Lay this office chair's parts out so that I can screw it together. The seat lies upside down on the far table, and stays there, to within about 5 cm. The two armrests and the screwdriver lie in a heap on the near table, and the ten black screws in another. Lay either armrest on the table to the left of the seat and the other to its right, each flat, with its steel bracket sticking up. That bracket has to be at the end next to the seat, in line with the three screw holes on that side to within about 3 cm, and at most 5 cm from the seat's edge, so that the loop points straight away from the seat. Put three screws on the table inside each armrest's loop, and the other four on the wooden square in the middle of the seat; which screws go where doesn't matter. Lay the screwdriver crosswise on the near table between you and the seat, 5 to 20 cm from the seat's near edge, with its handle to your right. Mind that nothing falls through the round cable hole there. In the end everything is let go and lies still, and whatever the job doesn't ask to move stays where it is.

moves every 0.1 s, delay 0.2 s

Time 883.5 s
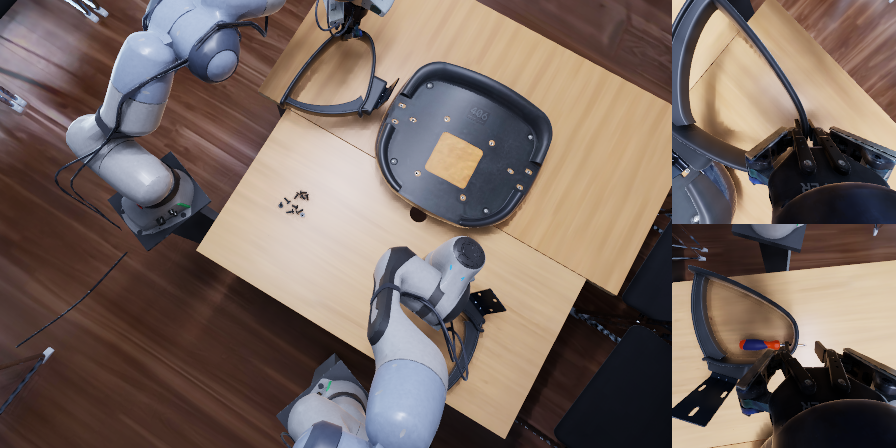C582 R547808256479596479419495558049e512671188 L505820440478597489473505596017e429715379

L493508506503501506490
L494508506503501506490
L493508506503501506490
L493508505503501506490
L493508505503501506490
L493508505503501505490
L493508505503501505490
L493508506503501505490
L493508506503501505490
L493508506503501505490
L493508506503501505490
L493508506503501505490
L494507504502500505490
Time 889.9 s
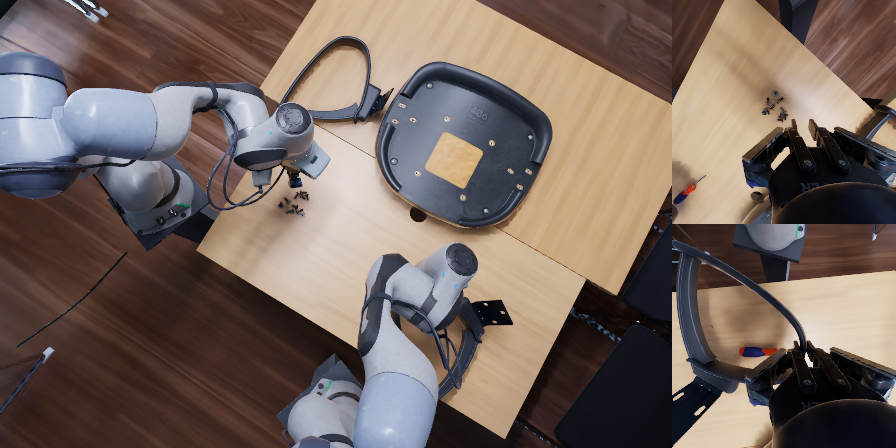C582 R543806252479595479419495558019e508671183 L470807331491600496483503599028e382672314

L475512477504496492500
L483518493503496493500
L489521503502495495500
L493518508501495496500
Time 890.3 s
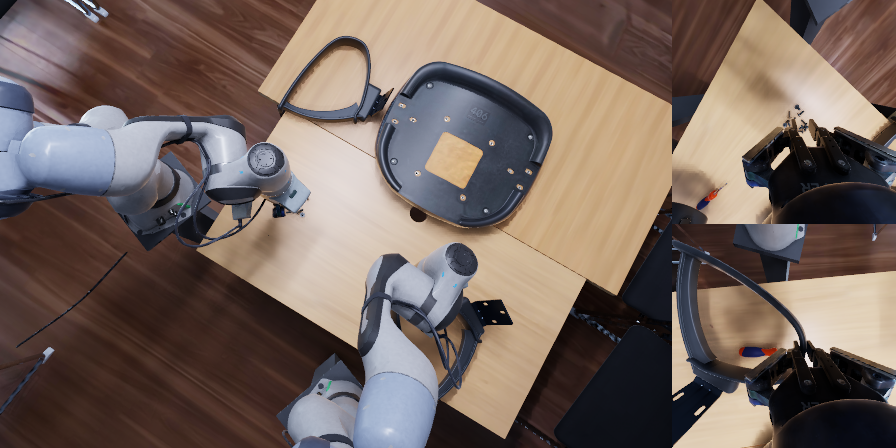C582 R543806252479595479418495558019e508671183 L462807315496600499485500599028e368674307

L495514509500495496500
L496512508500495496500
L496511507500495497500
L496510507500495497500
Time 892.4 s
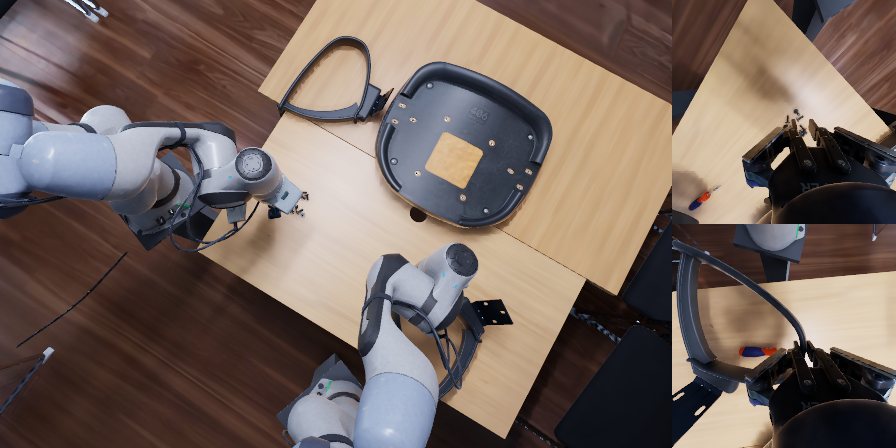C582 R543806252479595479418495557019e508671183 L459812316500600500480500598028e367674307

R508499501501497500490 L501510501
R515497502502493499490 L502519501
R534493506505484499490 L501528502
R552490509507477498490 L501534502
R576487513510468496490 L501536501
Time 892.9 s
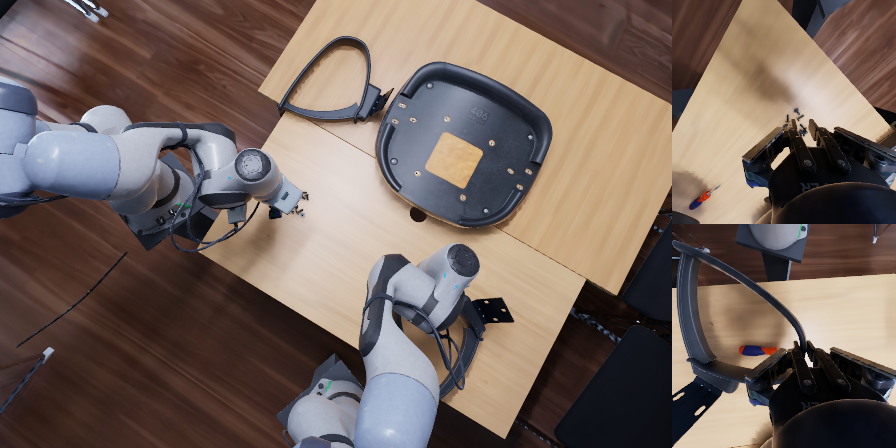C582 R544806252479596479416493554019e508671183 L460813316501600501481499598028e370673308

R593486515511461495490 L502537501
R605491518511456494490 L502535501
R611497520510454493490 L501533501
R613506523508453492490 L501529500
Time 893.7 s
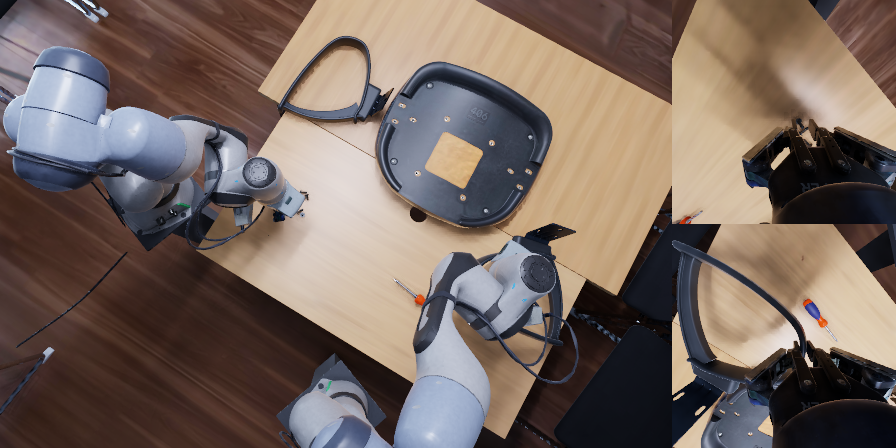C582 R589796259496600494403494477019e518672188 L460831317500600501480499598028e396673319

R618515526502451486490 L503510499
R618518526501451485490 L504507501
R618521526500451485490 L504506502
R616527526500452485490 L502506501500501500473
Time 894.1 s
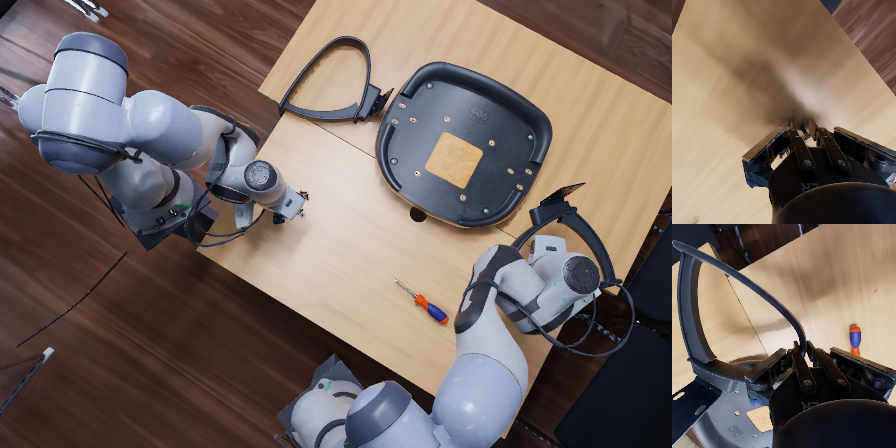C582 R618796265507600501426506433019e531677198 L460835316500600500480500598028e402674325

R614532527499453485490 L501506499499501501473
R601542526499460486490 L499506497499501501475
R500500500500500500490 L500500500500500500487
R500500500500500500490 L500500500500500500487
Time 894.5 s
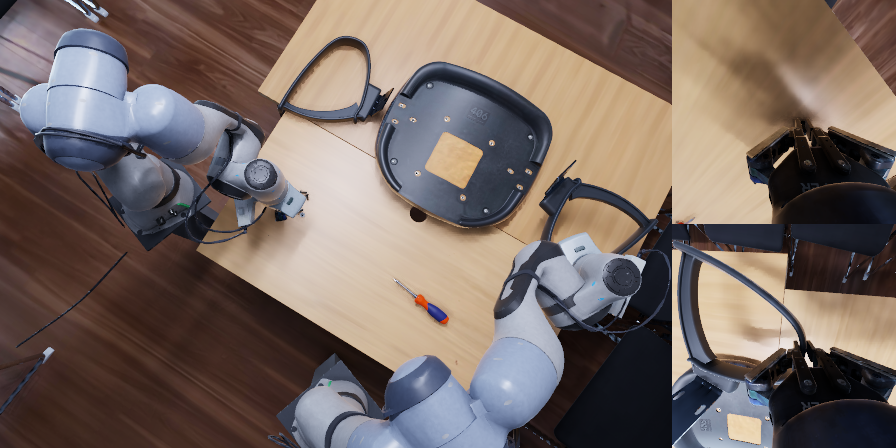C582 R647799269518598507467512406019e544685205 L461835318501600502479499598014e403674327

R486491498500503501490 L500500500500500500487
R492489500
R497496500
R499504499
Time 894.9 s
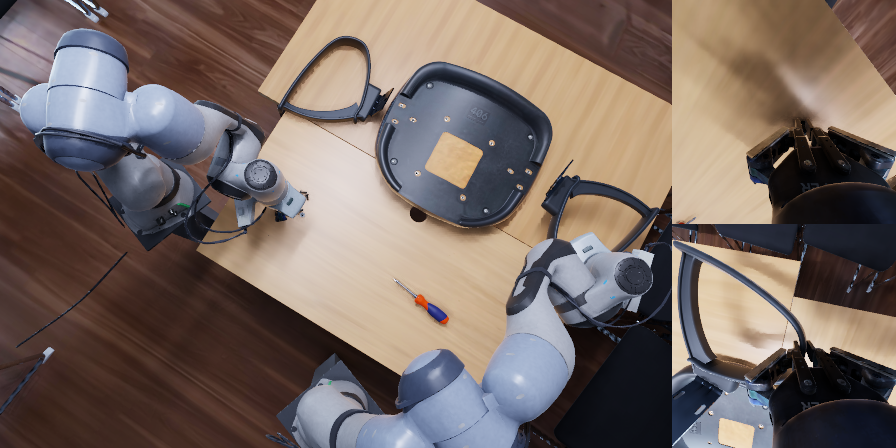C582 R651800270517598507472512405019e549689206 L461835318502600502480499598014e403674327

R500510500
R501511500
R502510501
R503509501
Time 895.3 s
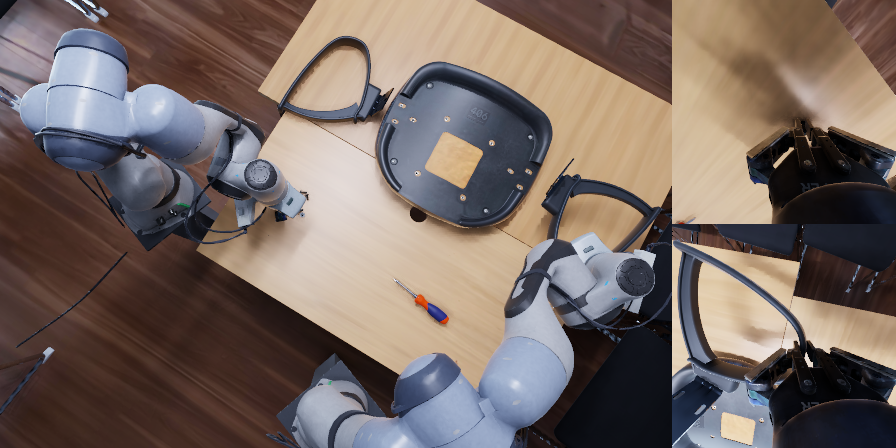C582 R650798269517598507472512405019e547687205 L461835318502600502479499598014e403674327

R504508502
R504508502
R505507502
R505506502
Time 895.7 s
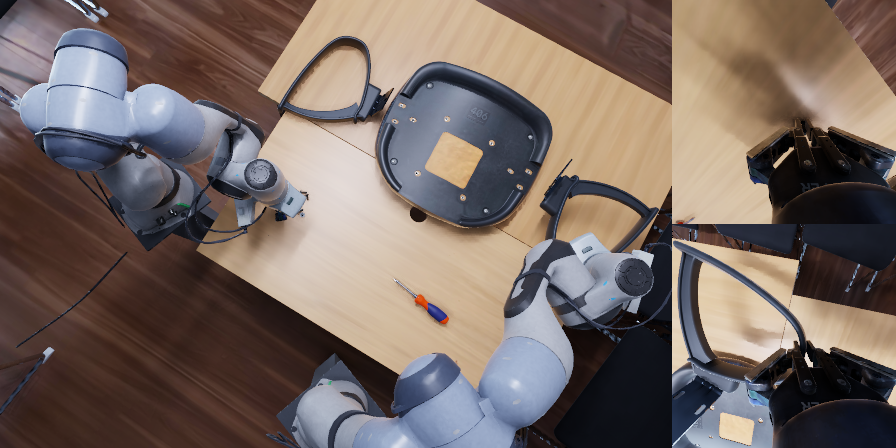C582 R649798269517598507472511405019e547687205 L461835318502600502479499598014e403674327

R505506502
R505506502
R505506502
R505506502
R505506501
R504506501
R504505500
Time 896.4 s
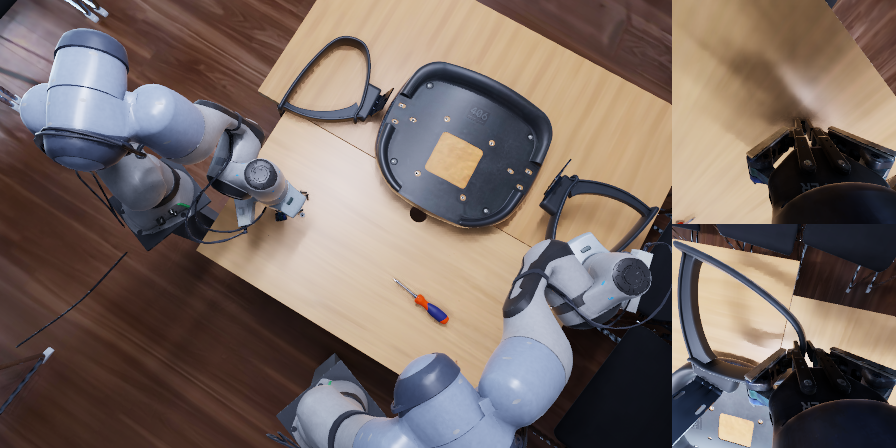C582 R649799269518598507473512405019e547687205 L461835318502600502479499598014e403674327

R504504500
R505503500
R505503501
R504503501
R504503501
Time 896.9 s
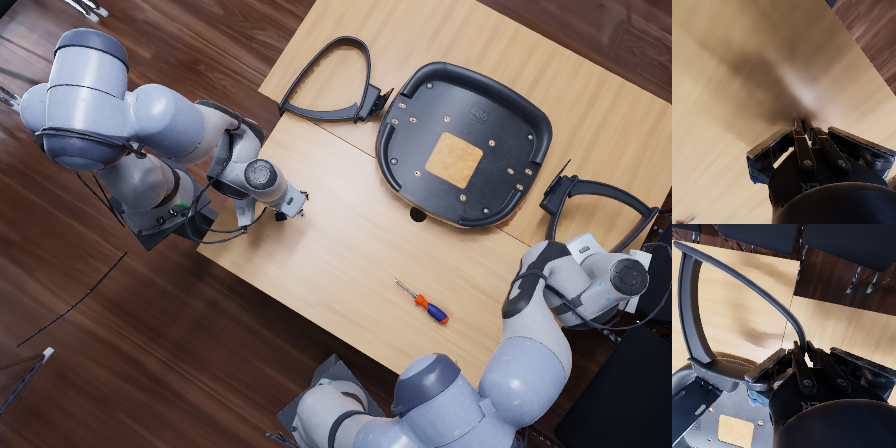C582 R649799269518598507473512405019e547687205 L461835318502600502479499598014e403674327

R504503501
R504503501
R504503501
R510506503500498499490
R516509505500496498490
R530516510500491496490 L500497500
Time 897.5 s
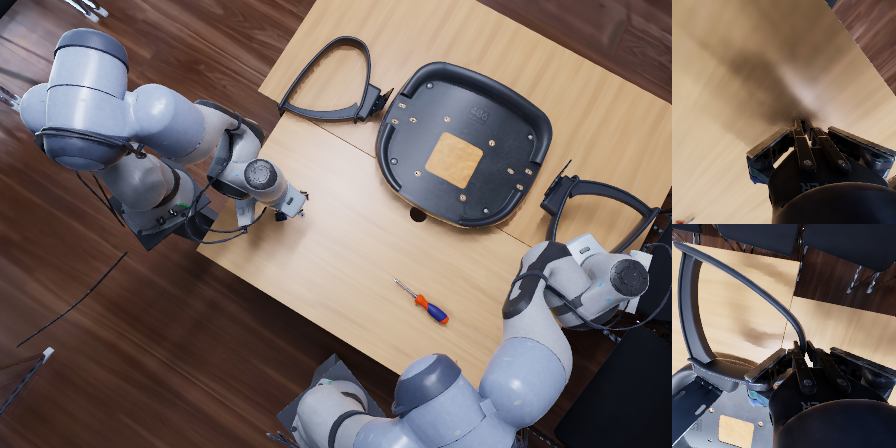C582 R650800269519598508472513405019e548688205 L461835318502600502479499598014e403674327

R543521515501486495490 L500495500
R550531517501483494490 L500488501
R552539518500482494490 L500481504
R541544514500486496490 L506467509503502500490
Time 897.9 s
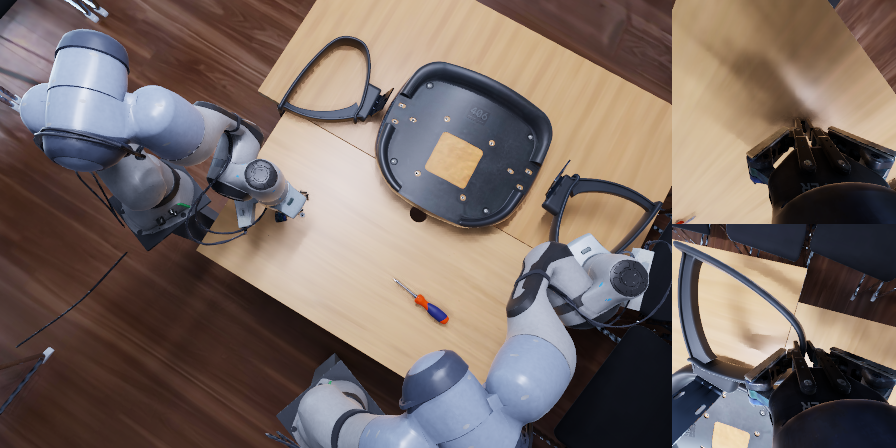C582 R656803271522597510480514403019e552691206 L461835317501600500478500598014e402674326

R529545512500490497490 L513454511504502499490
R517536510500494498490 L535451513505501498490
R510525508500495499490 L553452515504500498490
R506511506499496500490 L571459517502498498490
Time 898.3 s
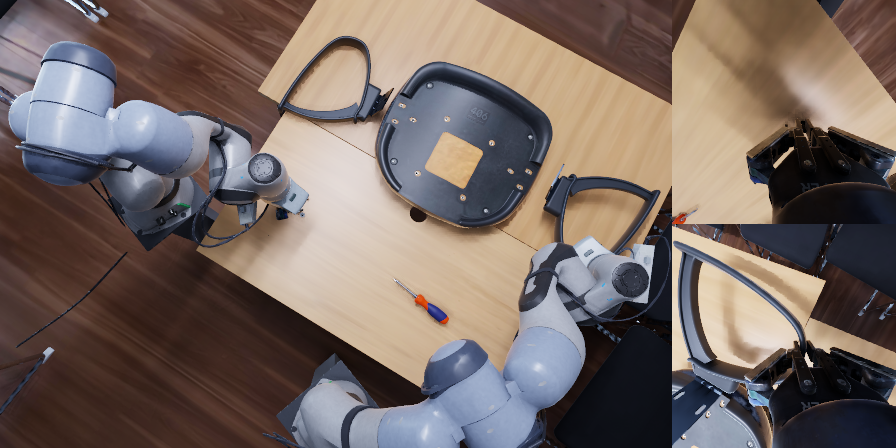C582 R666816273525596513491515402019e561701209 L463830318500600499478501597014e397673320

R504501505499496500490 L581468521501496500490
R504497504500497500490 L588475523499495501490
R503497503500497500490 L592482520497495502490
R502498502499497500490 L595486517495495503490
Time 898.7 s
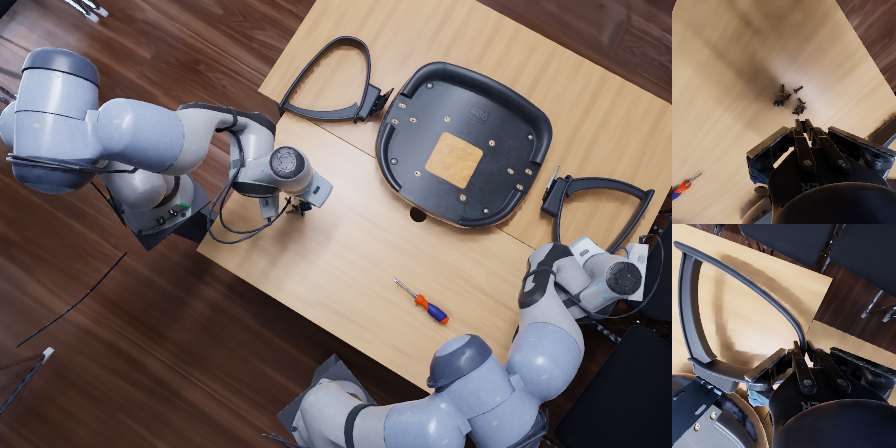C582 R668821274526596513492515402019e564705211 L481817324504600505476496597014e395673320

R501499502499497500490 L596488517495495503490
R501499502499497500490 L596488518496495503490
R501499502 L596487518497496503490
R501499502 L595486516498496503490
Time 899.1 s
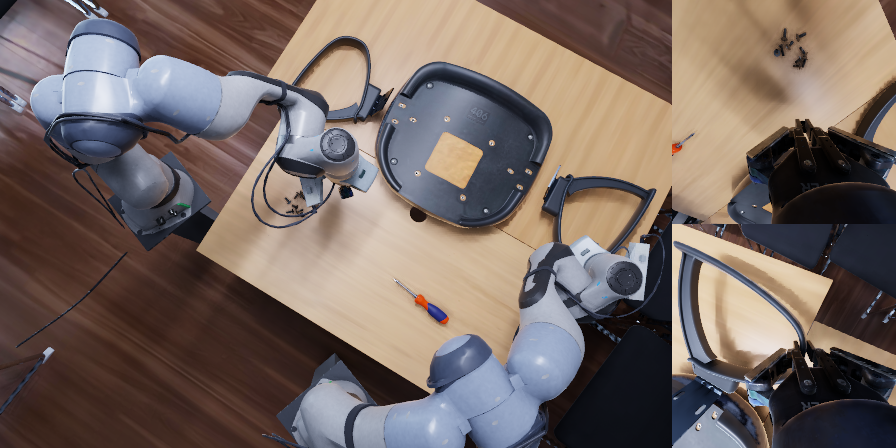C582 R668821275526596513492516402019e564705211 L508810331504600504471497596014e409677334

R501499502 L595485515499496503490
R501500502 L595484515500496502490
L596484516501496502490
L591486515501497502490
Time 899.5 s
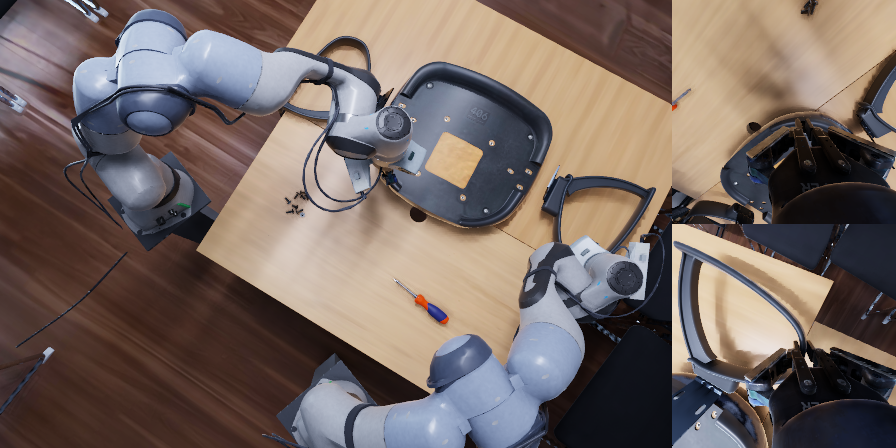C582 R668820275526596513494515401019e564705211 L534805337503600501466500594014e425687345

L586488515501497502490
R499502501 L576495512501498502490
R499502501 L567501510501498502490
L550514506
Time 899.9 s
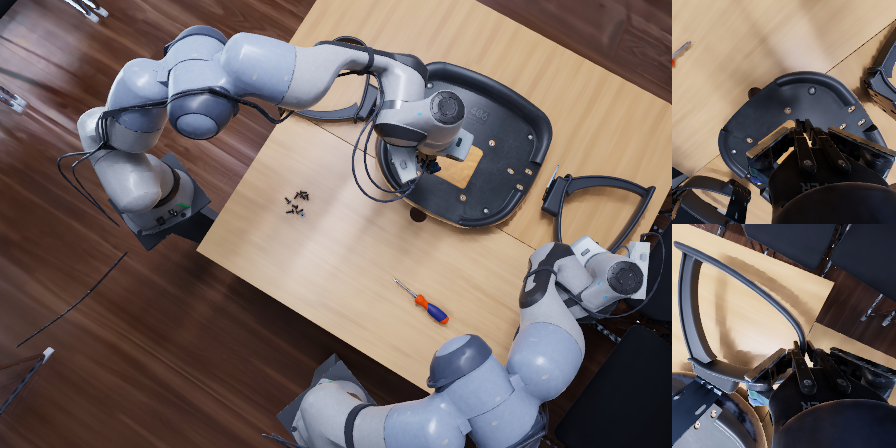C582 R668820275526596513495515401019e564705211 L558799343503600501462500592014e440702347

L536524503
L522526500501503501490
L512521499501503501490
L507509498501504501490
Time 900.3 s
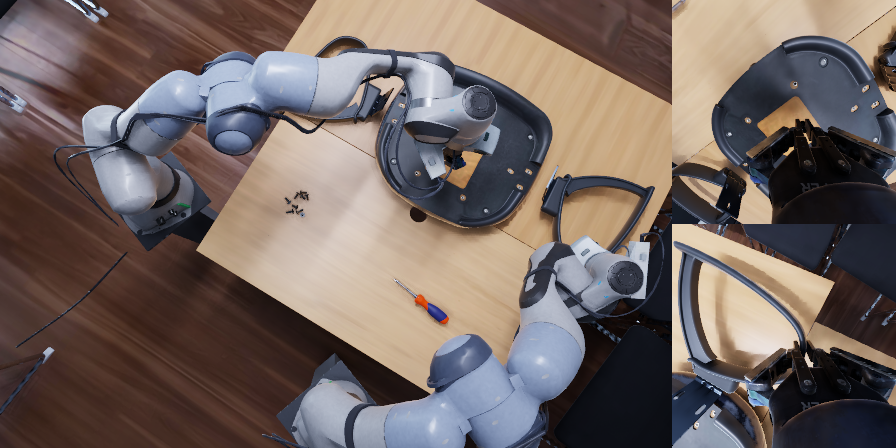C582 R668821275526596513495515401019e564705211 L572804346502600501458500591014e451718345

L505499498502504501490
L505494497503504500490
L503494496503504500490
L502495496503505501490
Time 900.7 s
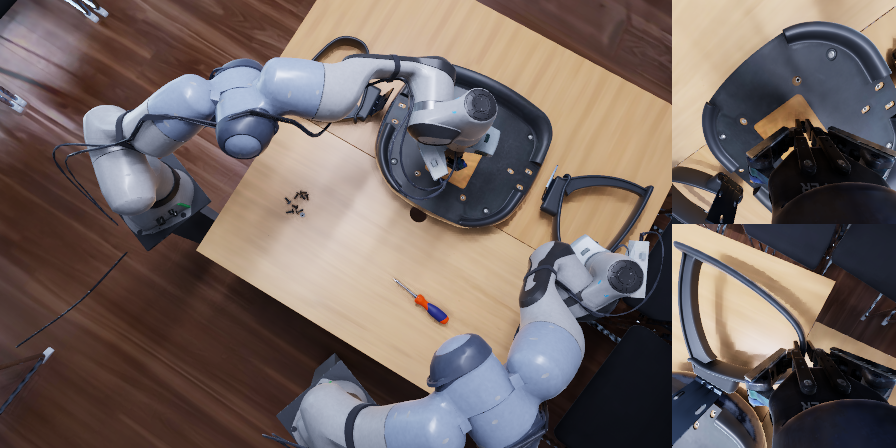C582 R668821275526596513495515401019e564705211 L573809347501600500457501590014e454723345

L501496496503504501490
L501496497503504501490
L501496497503504501490
L501496497503504501490
L501496497502504501490
L501496497502504501490
L501496497502504501490
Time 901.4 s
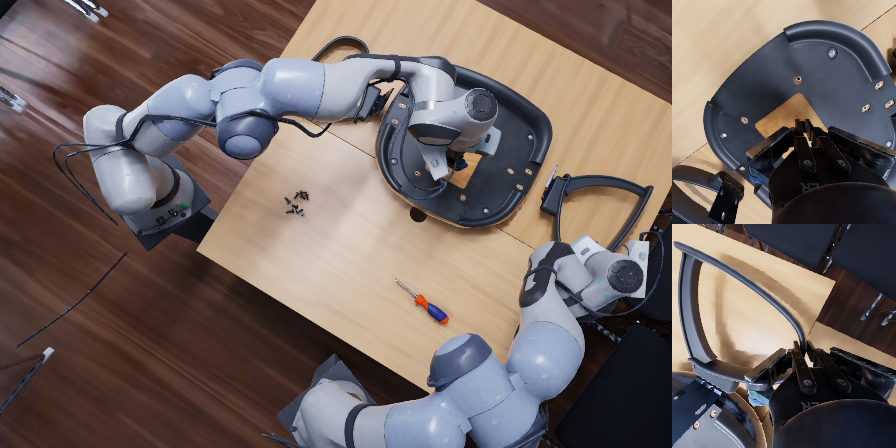C582 R668821275526596513495515401019e564705211 L574808347502600500457501590014e454724345

L500497497502503501490
L500497498502503501490
L500498498502503501490
L500498498502503501490
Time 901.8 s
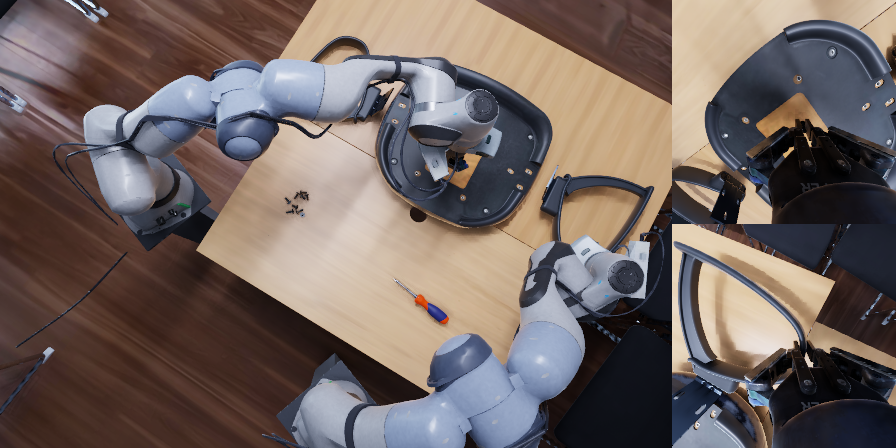C582 R668821275526596513495515401019e564705211 L574808346502600501458500591014e454724344

L500497498502503501490
L500497498502503501490
L500497498501503501490
L500497499501503501490
L500497499501503501490
L499498498501502501490
L499498498501502501490
L499498498501502501490
R500506500501500501490 L499505498501502501490
R500513500 L499512498501502501490
R500519499502500502490 L499517497501502501490
R501523500 L500519497
R503521500 L501516497
R505518501 L503512498
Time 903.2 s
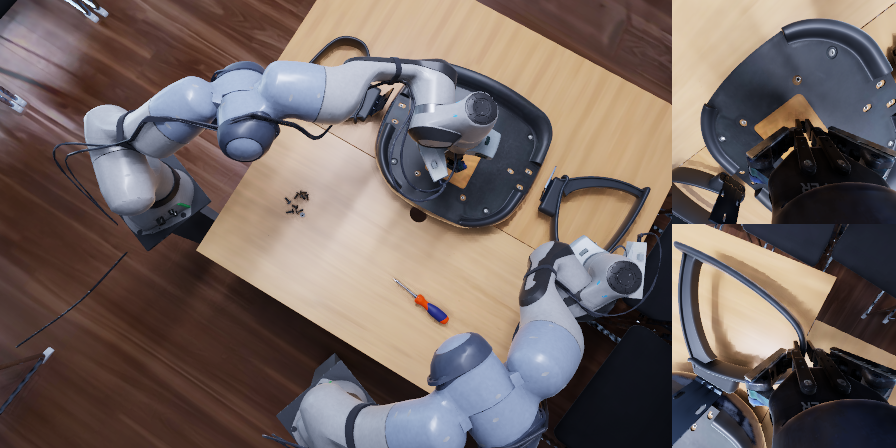C582 R667824275524596513494515401019e565706211 L574811346501600501459499591014e454725344

R505511502 L503507498501502499515
R505505502 L503503498501502499515
R504502502502500499527 L503501498501502499515
R503501501502500500527 L504501498501502499506
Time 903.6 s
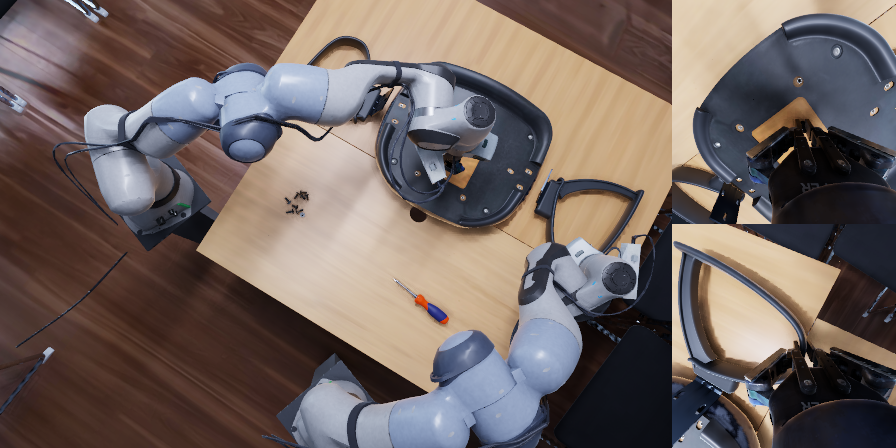C582 R667829275523596513494515401019e566709212 L573814346500600501459499591018e455726344

R502501501502500500527 L503493498
R499505499501499501518 L503485498
R493503495 L498470497501503499500
R489498493 L491456496501504500500
